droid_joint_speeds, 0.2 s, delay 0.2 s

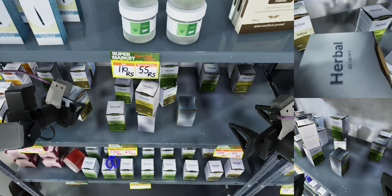R joints 6 21 17 -11 -29 -7, 227 -207 222, 80 56 -22, 57 -82 0, 90. L joints 8 82 25 23 32 15, 356 271 107, 77 -42 -48, -45 -89 7, 54. Camera -82 34 672, 63 1 -77, 1 -100 0

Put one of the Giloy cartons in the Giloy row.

[0.00, 0.00, 0.00, 0.00, 0.00, 0.00, 0.00, 0.24, 0.56, 0.50, -0.38, 0.53, 0.59, 0.52]
